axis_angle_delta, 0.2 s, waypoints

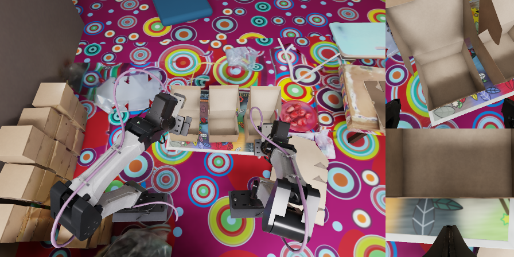R 216 -278 46, 45 -2 -89, -3 -100 0, 0. L 273 69 216, 61 -29 -74, -43 -90 0, 89. Camera -138 8 919, 46 0 -89, -3 -100 -2

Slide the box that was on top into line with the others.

right position: 0.0 0.0 1.0; rotation: -0.75 -0.09 -0.65 0.1
left position: 0.0 0.0 0.0; rotation: 0.74 0.32 -0.59 0.1; gripper: 9.0
